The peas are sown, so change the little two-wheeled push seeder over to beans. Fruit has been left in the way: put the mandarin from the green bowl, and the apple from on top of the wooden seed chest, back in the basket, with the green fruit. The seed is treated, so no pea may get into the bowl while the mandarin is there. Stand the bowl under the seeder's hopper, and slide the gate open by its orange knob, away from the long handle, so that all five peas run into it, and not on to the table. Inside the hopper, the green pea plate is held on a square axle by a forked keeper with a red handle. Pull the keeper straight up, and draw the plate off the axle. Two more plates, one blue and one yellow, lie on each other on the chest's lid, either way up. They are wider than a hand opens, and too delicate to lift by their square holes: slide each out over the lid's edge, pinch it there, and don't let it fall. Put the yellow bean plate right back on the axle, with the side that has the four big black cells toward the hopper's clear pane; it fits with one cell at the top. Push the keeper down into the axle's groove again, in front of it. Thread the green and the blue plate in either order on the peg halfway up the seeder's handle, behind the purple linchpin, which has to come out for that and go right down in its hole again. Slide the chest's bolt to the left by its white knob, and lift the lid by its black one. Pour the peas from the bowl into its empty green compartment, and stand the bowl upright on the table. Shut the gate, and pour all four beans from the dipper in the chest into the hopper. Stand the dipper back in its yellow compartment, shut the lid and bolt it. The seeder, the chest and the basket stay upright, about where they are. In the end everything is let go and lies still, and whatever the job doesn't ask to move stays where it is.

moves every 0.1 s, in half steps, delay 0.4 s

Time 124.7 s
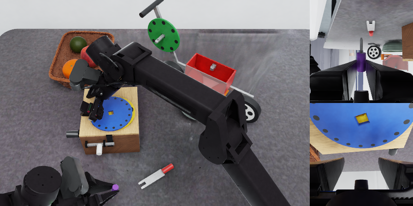C550 R453655375440579509489502401061 L479662317580545539456501590014

R504526498499500492500
R504524498499498492500
R499512498
R498504496
R507500497503498497500
R516498497501498493500
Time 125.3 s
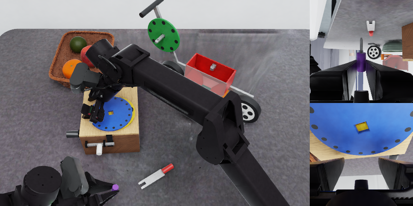C550 R453659375443582507489501401061 L479662317580545539456501590014

R523494497501496493500
R527496497501494493500
R530500498502490495500
R532500499502488495500
